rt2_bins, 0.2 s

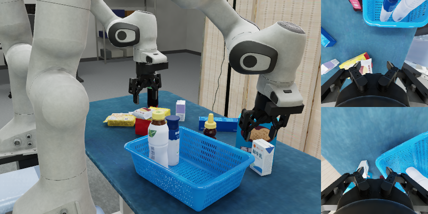R 535 -384 175, 8 24 -97, -95 32 0, 72. L 402 76 179, 0 0 -100, -97 -23 0, 85. Camera -140 -962 552, 48 82 -33, 86 -50 1

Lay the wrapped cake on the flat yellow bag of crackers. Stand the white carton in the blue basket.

0 146 140 121 132 126 136 38 134 148 119 128 128 135 1
